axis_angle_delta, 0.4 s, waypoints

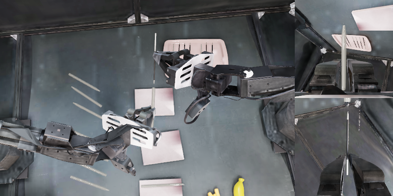R 132 -34 310, 54 72 -43, -47 69 55, 2. L 29 -6 202, 52 -61 -60, 48 79 -38, 8. Camera -184 14 937, 32 -2 -95, -10 -100 -1

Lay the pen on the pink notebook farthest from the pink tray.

right position: -0.4 0.0 -0.4; rotation: 0.73 -0.51 0.46 0.2; gripper: 0.0
left position: 0.0 0.0 0.1; rotation: 0.02 -0.82 -0.57 0.4; gripper: 0.0
